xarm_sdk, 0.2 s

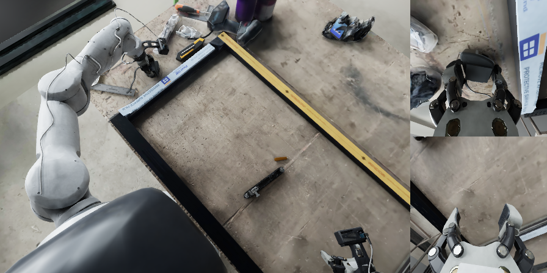R 423 -376 148, 22 34 -91, 84 -55 -1, 90. L 446 605 19, 19 -9 -98, -41 -91 0, 62. Camera 207 -10 945, 21 22 -95, 73 -68 0
right.set_servo_cartesian([422.6, -376.0, 147.8, -179.5, -23.9, 56.5])
right.set_gripper_position(638)
left.set_servo_cartesian([445.5, 604.7, 18.6, 179.9, -12.0, -24.2])
left.set_gripper_position(436)

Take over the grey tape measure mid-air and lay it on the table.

right.set_servo_cartesian([421.6, -391.3, 142.8, -179.9, -22.3, 55.7])
right.set_gripper_position(639)
left.set_servo_cartesian([445.5, 604.6, 18.4, 179.9, -12.0, -24.2])
left.set_gripper_position(145)
